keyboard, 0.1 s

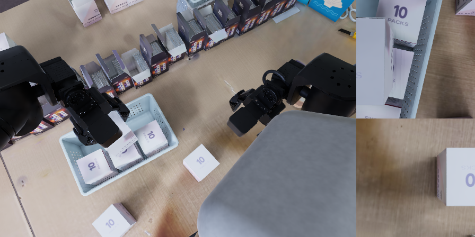R 201 695 202, -7 100 -6, -65 0 76, 92. L -184 651 167, 12 98 -14, -75 0 -66, 83. Camera 882, 0 95 30, 100 0 0

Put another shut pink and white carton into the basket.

L> a5 f1 w5 e2 x11
